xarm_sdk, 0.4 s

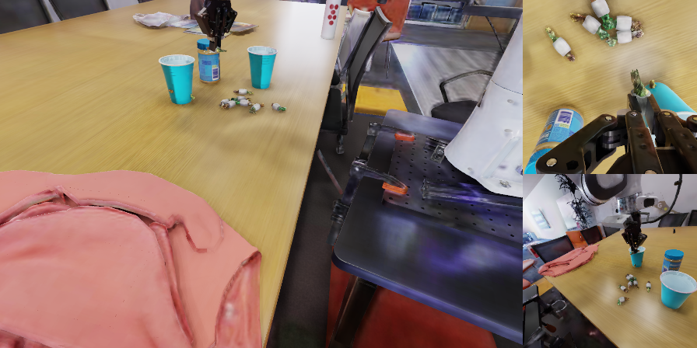R 653 -136 162, 12 -1 -99, 21 98 2, 12. Camera 189 584 378, 31 -74 -60, -90 -43 5
arm.set_servo_cartesian([652.8, -136.3, 162.4, 178.9, 6.8, 167.8])
arm.set_gripper_position(115)

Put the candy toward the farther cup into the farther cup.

arm.set_servo_cartesian([705.2, -114.6, 166.9, 180.3, 5.4, 169.1])
arm.set_gripper_position(3)
